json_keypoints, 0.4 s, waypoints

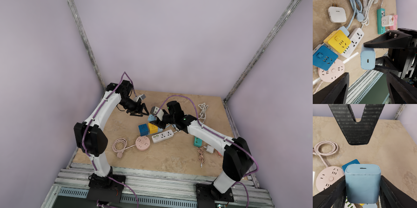R 329 80 212, 27 80 -54, 96 -21 16, 42. L 329 132 257, -2 -69 -72, -25 -69 68, 53. Camera -90 42 871, 64 3 -77, 9 -100 3
{"right": {"points": [297.2, -15.7, 277.7, 299.2, 86.4, 207.3, 359.2, 73.2, 217.5]}, "left": {"points": [331.7, 215.1, 343.8, 319.5, 106.4, 282.2, 338.0, 157.1, 232.7]}}

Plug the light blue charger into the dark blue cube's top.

{"right": {"points": [296.6, -14.8, 277.4, 319.3, 83.0, 210.8, 338.5, 78.8, 214.2]}, "left": {"points": [333.4, 213.3, 341.8, 321.6, 104.9, 279.8, 340.1, 155.7, 230.6]}}
